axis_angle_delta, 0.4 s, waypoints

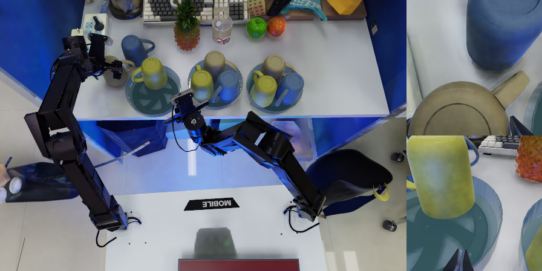R 406 94 55, 89 40 -20, 41 -91 -1, 0. L 538 330 88, 57 -19 -80, -30 -95 1, 77. Camera -35 27 925, 32 -2 -95, -7 -100 0

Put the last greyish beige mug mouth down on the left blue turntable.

right position: -0.2 -0.1 -0.9; rotation: -0.74 0.63 0.24 2.1
left position: -0.7 -0.1 4.2; rotation: 0.06 0.05 -1.00 1.8; gripper: 6.5
